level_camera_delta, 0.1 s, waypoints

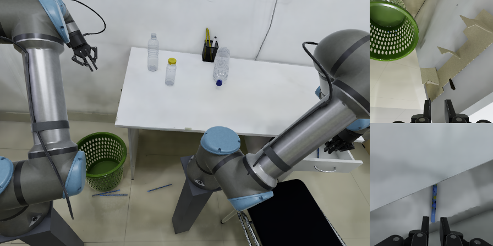R 811 779 581, -1 100 0, 91 1 -41, 16. L -352 729 922, 52 77 -37, 76 -22 61, 19. Camera 1478, 11 76 64, 99 -15 0

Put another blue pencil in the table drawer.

R501500500500501500501 L418633457481482515501
